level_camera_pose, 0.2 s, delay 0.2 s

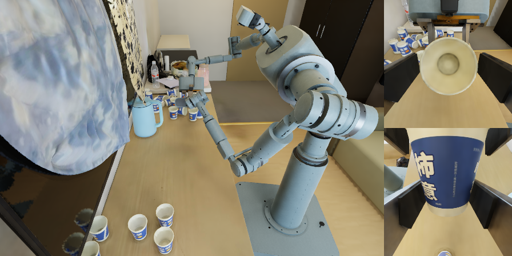R -5 615 1155, -1 67 -74, -100 0 2, 57. L -6 573 1115, 2 43 90, 100 -1 -1, 83. Camera 813, 0 57 83, 100 0 0
R499654539499567426400500502057 L499643529502543590600499499083

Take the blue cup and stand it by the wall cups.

R499654539499567426400500502054 L499643529502543590600499499066
